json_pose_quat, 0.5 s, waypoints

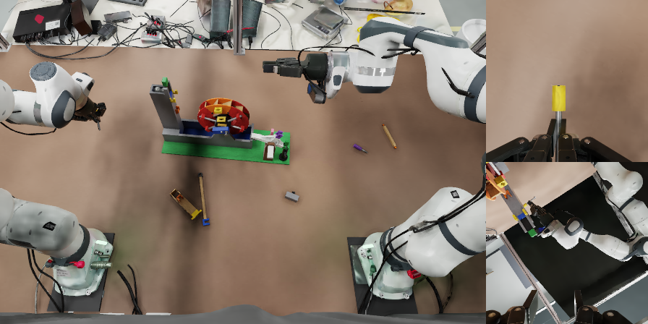R 442 -82 452, 0 100 -2, -84 1 54, 43. L 472 554 125, 22 4 -97, 38 -93 4, 7. Camera -186 -5 1092, 45 -1 -90, 1 -100 2
{"right": {"position": [0.442, -0.082, 0.452], "rotation": [0.334, -0.343, 0.626, 0.615], "gripper": 0.043}, "left": {"position": [0.472, 0.554, 0.125], "rotation": [0.000, 0.975, 0.193, 0.113], "gripper": 0.007}}

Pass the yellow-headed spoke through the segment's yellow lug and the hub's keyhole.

{"right": {"position": [0.444, -0.081, 0.451], "rotation": [0.332, -0.343, 0.628, 0.615], "gripper": 0.042}, "left": {"position": [0.459, 0.419, 0.284], "rotation": [0.169, 0.982, -0.004, 0.080], "gripper": 0.000}}
